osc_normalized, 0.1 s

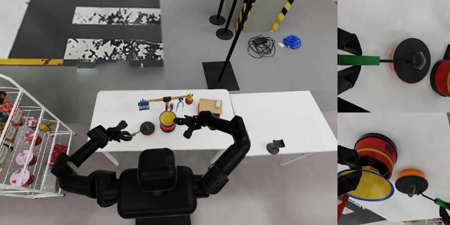R 519 -132 137, 36 63 -68, 34 60 73, 3. L 437 231 78, 27 -45 -85, -87 -50 -1, 18. Camera -103 -36 1395, 49 -3 -87, -5 -100 1

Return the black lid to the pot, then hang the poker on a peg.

[0.002, -0.001, -0.017, 0.016, 0.007, -0.001, 1.00, 0.000, 0.000, 0.000, 0.000, 0.000, 0.000, 1.00]
